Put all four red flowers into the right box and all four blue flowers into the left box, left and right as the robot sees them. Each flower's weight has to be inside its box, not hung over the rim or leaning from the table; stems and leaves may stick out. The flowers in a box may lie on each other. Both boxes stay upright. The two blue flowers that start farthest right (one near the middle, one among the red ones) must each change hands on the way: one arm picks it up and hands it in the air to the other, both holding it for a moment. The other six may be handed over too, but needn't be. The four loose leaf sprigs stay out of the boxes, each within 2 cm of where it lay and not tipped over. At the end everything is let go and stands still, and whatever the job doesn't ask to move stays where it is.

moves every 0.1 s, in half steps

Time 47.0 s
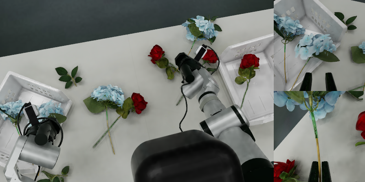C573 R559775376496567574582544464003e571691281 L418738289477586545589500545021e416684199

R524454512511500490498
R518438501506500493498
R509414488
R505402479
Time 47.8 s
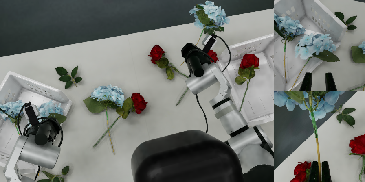C573 R562749374499564577584543466003e589700268 L418738289477587545589500545021e416684199

R503504497
R503502497
R502502499
R502502499
R502502499
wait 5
R482494473496490507498
R462488449493478513498
R440480421491464518498
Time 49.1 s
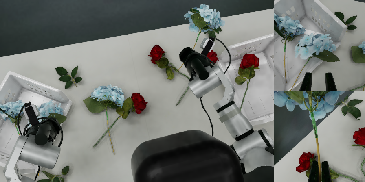C573 R556748367486566573584548473003e595700265 L418738288477587545589500545021e416684199

R424474400490454524498
R419474390489450526498 L532492504509502488500
R421472391489452526498 L564484508517504475500
R419472390489450528498 L602474512529504460500
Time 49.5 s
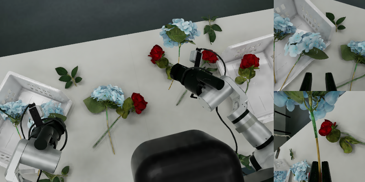C573 R538742345448565556577563498003e609696260 L427736290489584553590485542021e418686195

R419472390489450528498 L625468513535506451500
R421472391487452526498e528480503 L634466510536506447500
R419470390487450526498e511490505 L634466510536506447500
R417470390487452528498 L636466510536506447500
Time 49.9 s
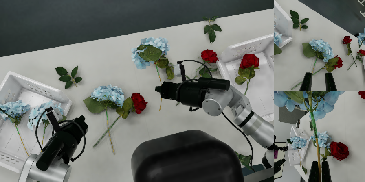C573 R521736321421555525560578517003e614692260 L455729293521565573578444528021e427691186

R416470392487452528498 L638468509536508447500
R416470394487452528498 L634468510534508447500
R417470398487454528498 L628470508532506448500
R434474421490464522498 L600478505524506461500e535520499
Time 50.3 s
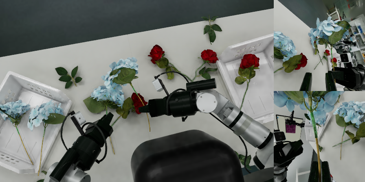C573 R504730300409540492536590526003e608695262 L481721295544533584553416506021e436696181

R449480441494474517498 L578486503518504471500
R473490470496486507498 L538492506510500484500
R490496491 L514498502e496500507
hold
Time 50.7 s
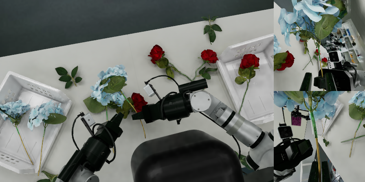C573 R500728294408535483529592527003e604697263 L489720295547523585545410500021e439698182

hold
hold
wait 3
L508502517496490507500
L517504531493478513500
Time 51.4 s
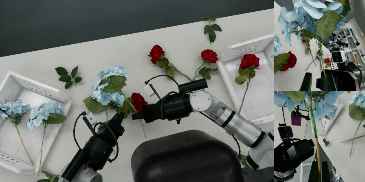C573 R500728295408535483529592527003e604697263 L490721297543528586549413503021e447701182

L525498546491466512500
L528502553488462515500
L524502550492472508500e597514539
L523506541497486503500
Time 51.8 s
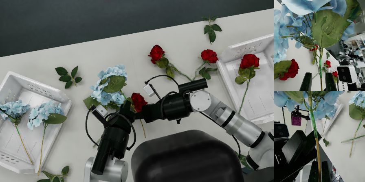C573 R500728295408535483529592527003e604697263 L494723307520536591554419521021e475706187

L515512537
L513510536
L507506522500500500478e483508527
L502500509500500500478e487504511
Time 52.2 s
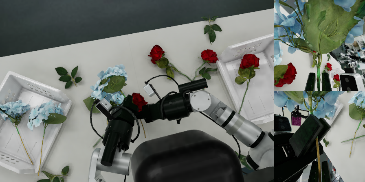C573 R500728295408535483530592526003e604697263 L496724312519537591555419521007e474708193

L502500500500502500491
hold
hold
hold
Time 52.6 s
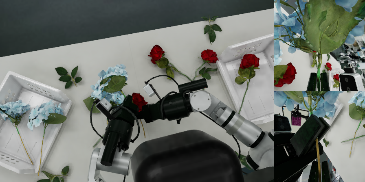C573 R500728295408535483530592526003e604697263 L496724312520536591555419521004e473708193

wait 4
R498500500502500500522
R498500500502500500522
R500500500500502502515
R498496501
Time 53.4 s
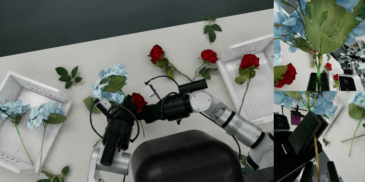C573 R500728294408535482530592527022e604697263 L496724313519536591555419521004e473708193

R498496501
R497496503
R497496503
R525486508
R554476514
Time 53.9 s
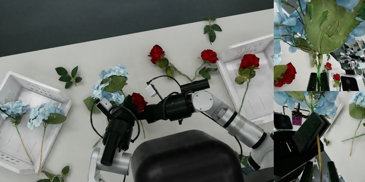C573 R503726295407533482528592526023e607696262 L497725312520537591555419521004e472708192

R593480530502510490500 L490490473
R616494538503518480500 L478476449500498502497e460490455
R610528555505536464500 L437488438490492508497e443486450
R593558565504552452500 L402504440483486516497
